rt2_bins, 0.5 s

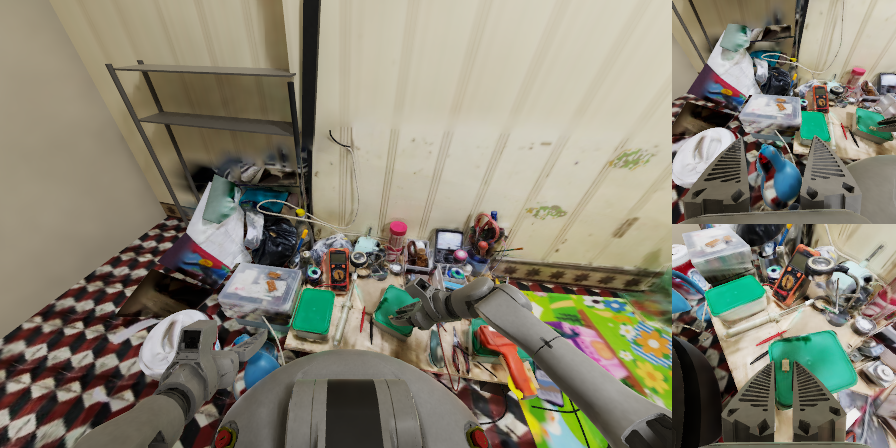R 491 -175 97, 36 41 -84, 74 -67 -1, 31. L 342 267 272, 77 -1 -63, -2 -100 -1, 119. Base. Camera 43 26 856, 78 0 -63, 0 -100 0

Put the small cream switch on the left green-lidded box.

0 132 126 127 127 128 130 200 128 128 128 128 128 128 3 128 128 128
